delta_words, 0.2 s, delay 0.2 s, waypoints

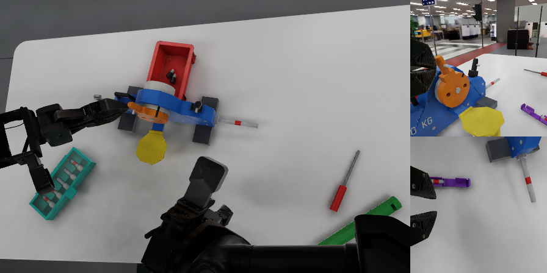R -134 796 50, 13 96 26, 88 1 -48, 20. L -317 704 253, 87 34 35, -31 94 -13, 0. Camera 862, -19 95 24, 98 20 0

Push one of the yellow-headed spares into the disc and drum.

R left 54 down 22 near 6 tipaway 2 tipright 2 open 1 L up 1
